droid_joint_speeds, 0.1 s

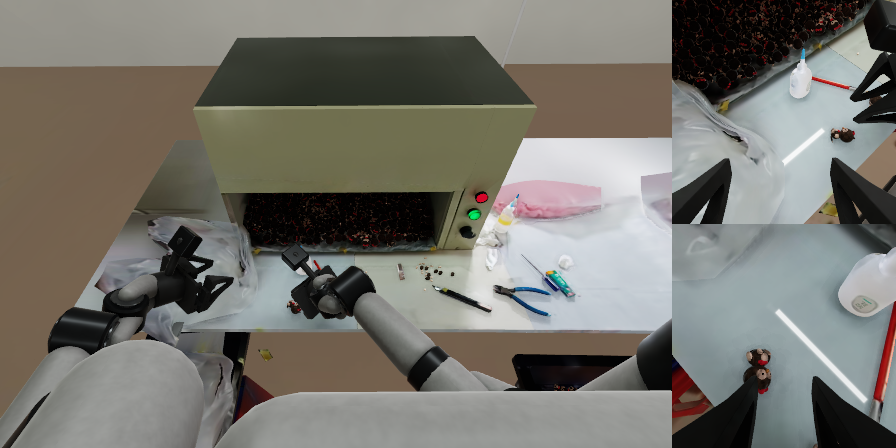R joints 6 -3 -39 -89 -16 49 -12, 477 133 60, 42 45 -79, 72 -69 0, 34. L joints 35 51 27 -124 26 18 -44, 456 295 173, 66 -53 -53, -64 -77 -2, 63. Torso joints 720. Base. Camera 66 57 717, 69 0 -72, 0 -100 -1

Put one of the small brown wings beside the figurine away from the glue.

[-0.02, 0.18, 0.03, -0.16, 0.09, 0.00, -0.16, 0.61, 0.00, 0.00, 0.00, 0.00, 0.00, 0.00, 0.00, 0.29, 0.000, 0.000, 0.000, 0.00]
